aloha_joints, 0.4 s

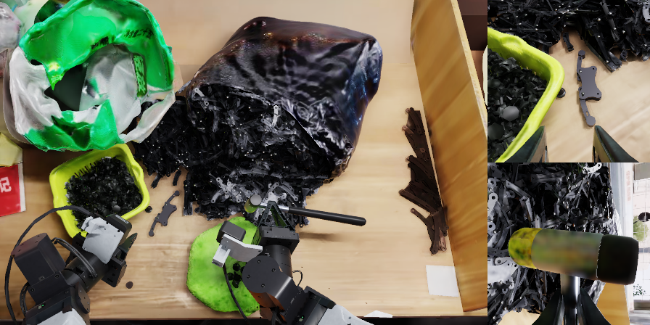R joints 53 79 25 32 51 -62, 303 -36 142, 97 -1 -23, 23 -18 96, 11. L joints 30 65 24 -10 45 48, 278 244 86, 74 -39 -55, -52 -85 -10, 32. Camera 42 30 890, 43 -2 -90, -2 -100 1
[0.523, 1.128, 0.413, -0.178, 0.777, 0.836, 0.33, 0.926, 1.387, 0.439, 0.562, 0.895, -1.085, 0.11]

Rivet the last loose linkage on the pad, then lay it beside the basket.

[0.386, 1.229, 0.315, 0.061, 0.677, 0.604, 0.33, 0.926, 1.387, 0.439, 0.562, 0.895, -1.085, 0.00]
